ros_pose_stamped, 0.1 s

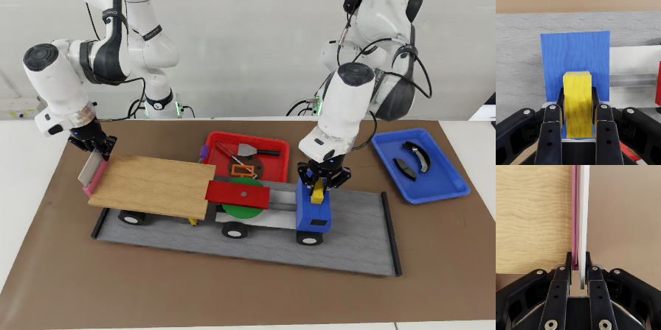R 488 -472 211, -1 -1 -100, -14 -99 1, 16. L 642 146 242, 18 -2 -98, -17 -99 -1, 28. Camera 1029 -78 907, -58 5 -81, 4 100 3
right_pose: {position: {x: 0.4881, y: -0.4719, z: 0.2111}, orientation: {x: 0.997, y: -0.071, z: -0.006, w: 0.004}}
right_gripper: {position: 0.0162}
left_pose: {position: {x: 0.6421, y: 0.1462, z: 0.2423}, orientation: {x: 0.992, y: -0.083, z: 0.093, w: 0.005}}
left_gripper: {position: 0.0276}

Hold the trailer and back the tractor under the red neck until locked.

right_pose: {position: {x: 0.4880, y: -0.4737, z: 0.2106}, orientation: {x: 0.997, y: -0.071, z: -0.006, w: 0.004}}
right_gripper: {position: 0.0398}
left_gripper: {position: 0.0004}
